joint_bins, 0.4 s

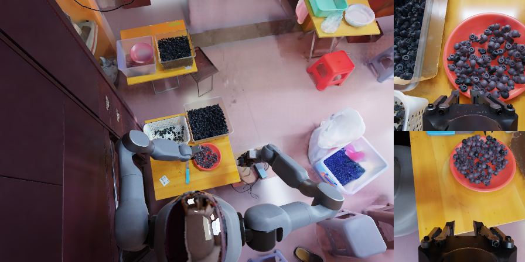R joints -33 26 -35 86 9 -3 -46, 340 -283 108, 2 42 -91, 100 -3 1, 33. L joints -17 -78 110 -81 -86 22 -15, 432 4 56, 23 -20 -95, -94 -30 -17, 21. Camera 73 -7 1459, 35 -1 -94, -4 -100 -1

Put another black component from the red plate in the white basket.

128 128 128 128 128 128 128 84 138 129 120 138 138 132 132 42
